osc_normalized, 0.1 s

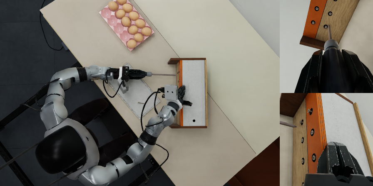R 475 -53 130, 79 34 -50, 60 -57 56, 0. L 369 93 67, 81 -59 -6, -24 -24 -94, 26. Camera 288 -3 1221, 2 3 -100, 83 -56 0

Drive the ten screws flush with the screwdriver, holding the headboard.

[0.000, 0.002, -0.002, 0.000, 0.009, -0.006, 1.00, 0.001, -0.002, 0.002, -0.264, 0.175, 0.025, 1.00]
